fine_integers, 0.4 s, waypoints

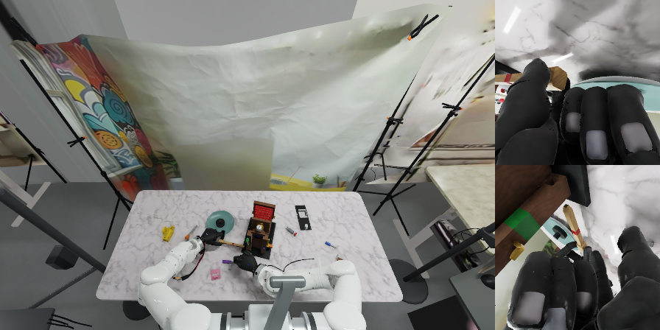R 369 87 70, 16 41 -90, -69 -61 -40, 32, tips 15 -132 210, 29 -160 196, 12 -122 113, 25 -126 115, 25 -115 98. L 497 207 35, -19 -69 -70, 97 -25 -2, 17, tips -9 152 188, 1 166 190, -9 130 109, -4 127 98, 8 126 85. Camera -88 66 1320, 69 -1 -73, -1 -100 1
36930,8660,6997,-24732,10523,121,3229,1500,-13247,20956,2868,-16043,19643,1230,-12176,11256,2529,-12570,11472,2519,-11458,9790,49695,20745,3533,19998,15675,-8559,1661,-915,15208,18838,125,16567,19015,-857,13031,10913,-395,12651,9774,849,12600,8533

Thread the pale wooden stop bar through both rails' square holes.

36867,8804,6787,-24754,10475,85,3103,1451,-13180,20980,2836,-16120,19696,1229,-12176,11256,2521,-12570,11463,2503,-11465,9773,49825,20540,3882,19974,15601,-8576,0,-914,15218,18832,124,16572,19017,-858,13031,10911,-396,12652,9772,848,12600,8532
